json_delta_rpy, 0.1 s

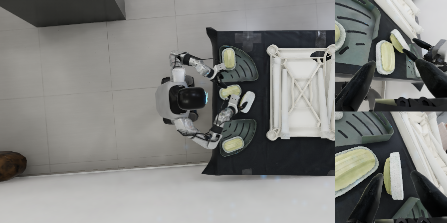R 362 -39 91, 68 40 -62, 74 -42 53, 52. L 264 89 123, 73 -45 -51, 5 -71 70, 77. Camera -5 -26 1987, -4 -2 -100, 99 -9 -4

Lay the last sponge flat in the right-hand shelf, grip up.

{"right": {"position": {"x": 4.7, "y": -0.3, "z": -5.6}, "rotation": {"roll": 0.5, "pitch": 0.1, "yaw": 0.0}, "grip": 0.66}, "left": {"rotation": {"roll": 0.2, "pitch": -0.3, "yaw": 0.1}, "grip": 1.00}}
